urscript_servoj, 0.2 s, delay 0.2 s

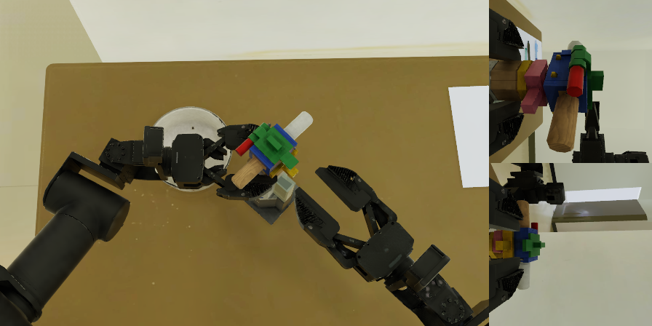R joints 40 -45 6 -128 -27 -17 7, 351 -135 294, 78 62 0, 62 -78 -1, 33. L joints -39 20 -65 -54 44 -28 -63, 417 -87 198, -9 -100 -2, -100 9 -1, 47. Camera 154 -16 1156, 27 -3 -96, -10 -100 0
servoj([0.6973, -0.7885, 0.1111, -2.2345, -0.4634, -0.2978, 0.1238]) # right
rq_move(152) # right
servoj([-0.6818, 0.3552, -1.1293, -0.9355, 0.7752, -0.4911, -1.0983]) # left
rq_move(108) # left

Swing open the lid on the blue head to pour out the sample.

servoj([0.6352, -0.7702, 0.1456, -2.2265, -0.4590, -0.2560, 0.1165]) # right
rq_move(151) # right
rq_move(246) # left
